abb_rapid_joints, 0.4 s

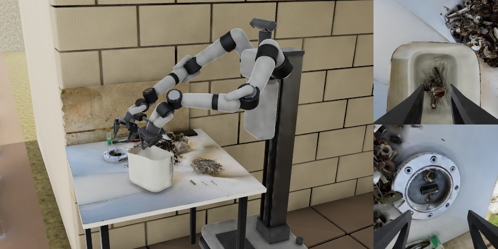R joints -52 22 -57 -59 -20 24 -42, 630 -191 97, 45 0 -90, 90 -1 45, 70. L joints -46 29 -39 -83 5 48 -56, 583 101 166, 20 -41 -89, -90 -43 -1, 32. Camera 986 1619 832, -34 -88 -34, -93 36 0
T_ROB_R: MoveAbsJ [-51.6,22.1,-56.8,-59.5,-19.8,23.6,-42.0], vmax, fine, tool0;
T_ROB_R: g_MoveTo 69.9;
T_ROB_L: MoveAbsJ [-45.7,28.8,-38.6,-82.7,4.7,48.3,-56.5], vmax, fine, tool0;
T_ROB_L: g_MoveTo 31.5;

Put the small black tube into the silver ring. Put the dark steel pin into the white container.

T_ROB_R: MoveAbsJ [-55.1,29.8,-61.5,-70.9,-13.8,28.9,-42.3], vmax, fine, tool0;
T_ROB_R: g_MoveTo 71.4;
T_ROB_L: MoveAbsJ [-49.2,32.3,-39.1,-88.4,7.7,52.8,-58.4], vmax, fine, tool0;
T_ROB_L: g_MoveTo 70.7;
